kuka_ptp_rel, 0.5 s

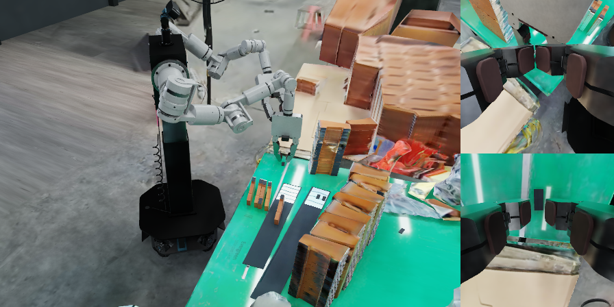R joints 159 -115 -78 -37 158 -106 -55, 574 -198 23, -1 -1 -100, -91 41 0, 31. L joints -139 -94 142 -88 -53 78 9, 563 -105 196, 10 -66 -75, -97 -22 6, 13. Torso joints 213. Base. Camera -34 -1945 1313, 14 81 -56, 98 -17 0

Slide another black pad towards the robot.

R: PTP_REL {A1 -0.69, A2 -0.11, A3 2.02, A4 -0.54, A5 -2.04, A6 0.98, A7 -1.00}
R: GRIP(25.2)
L: GRIP(12.1)
